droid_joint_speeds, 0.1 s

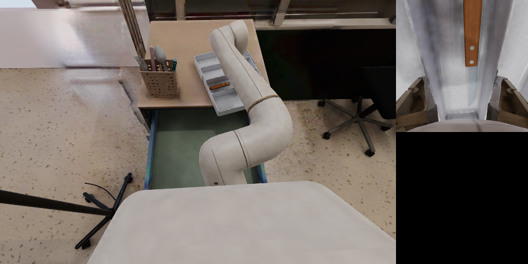R joints 27 42 -21 45 -5 87 -88, 754 -170 805, 16 -23 -96, 97 23 11, 90. Camera 171 29 1454, 46 -3 -89, -6 -100 0

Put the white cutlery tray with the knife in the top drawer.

[0.06, -0.19, -0.01, 0.13, -0.04, 0.09, 0.00, 0.72]
